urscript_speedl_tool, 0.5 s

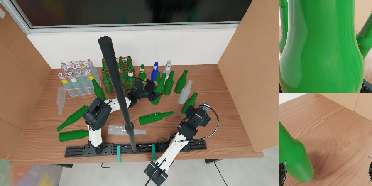R 368 791 379, 59 42 68, 76 -1 -65, 91. L 125 793 537, 91 24 35, 38 -10 -92, 63. Camera 1008, -1 84 55, 100 1 0

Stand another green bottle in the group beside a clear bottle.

speedl(in_tool([0.000, 0.000, 0.000, 0.00, 0.00, 0.00]), a=5) # right
rq_move(4) # right
speedl(in_tool([-0.015, 0.030, 0.140, -0.17, 0.25, 0.15]), a=5) # left
rq_move(194) # left
